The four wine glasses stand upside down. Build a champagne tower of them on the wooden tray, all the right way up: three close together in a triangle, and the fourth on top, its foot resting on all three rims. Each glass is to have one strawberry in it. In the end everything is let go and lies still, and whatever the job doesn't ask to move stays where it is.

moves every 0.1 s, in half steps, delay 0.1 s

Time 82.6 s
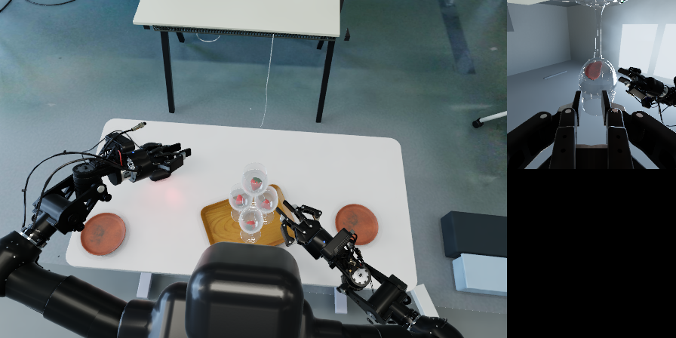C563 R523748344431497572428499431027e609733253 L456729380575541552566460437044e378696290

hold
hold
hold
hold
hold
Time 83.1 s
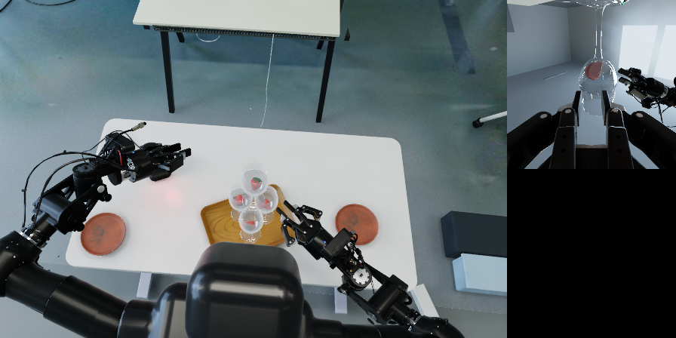C563 R523748344431497572428500431027e609733253 L456729380575541552566460437044e378696290

hold
hold
hold
hold
hold
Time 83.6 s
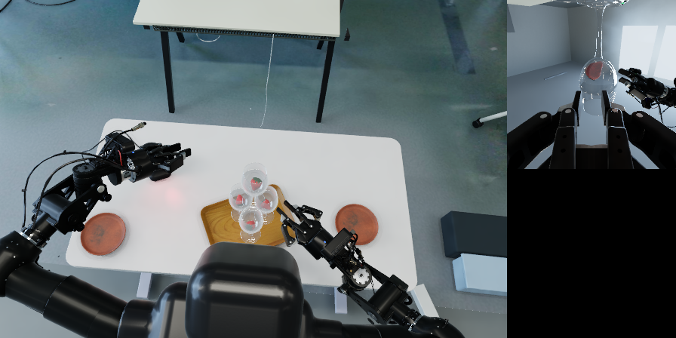C563 R523749344431497572428500431027e609733253 L456729380575541552566460437044e378696290

hold
hold
hold
hold
hold
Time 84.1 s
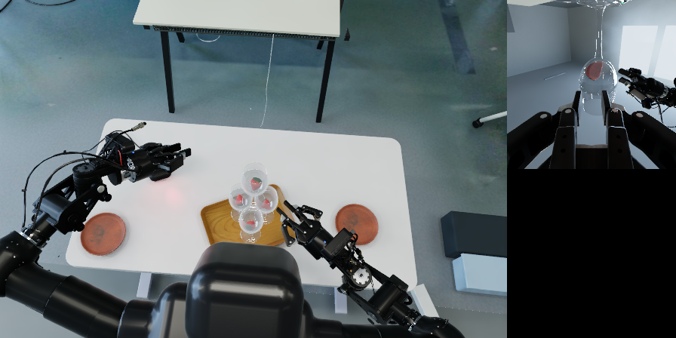C563 R523749344431497572428500431027e609733253 L456729380575541552566460437044e378696290

done
